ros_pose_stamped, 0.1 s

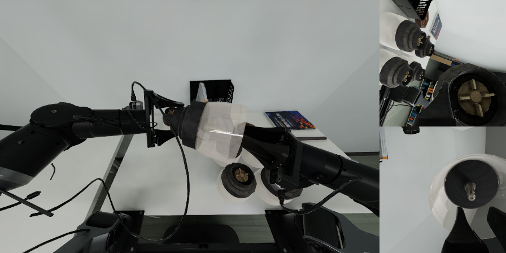R 144 -79 348, 54 84 0, -83 54 14, 36. L 212 80 343, 34 -90 -28, 36 -15 92, 74. Camera 1 40 539, 68 3 -73, 0 -100 -3
right_pose: {position: {x: 0.1438, y: -0.0791, z: 0.3482}, orientation: {x: -0.295, y: 0.642, z: 0.381, w: 0.597}}
right_gripper: {position: 0.0355}
left_pose: {position: {x: 0.2120, y: 0.0803, z: 0.3434}, orientation: {x: 0.758, y: 0.252, z: 0.023, w: 0.601}}
left_gripper: {position: 0.0740}

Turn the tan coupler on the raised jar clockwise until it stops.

right_gripper: {position: 0.0365}
left_pose: {position: {x: 0.2099, y: 0.0795, z: 0.3497}, orientation: {x: 0.756, y: 0.247, z: 0.023, w: 0.606}}
left_gripper: {position: 0.0578}
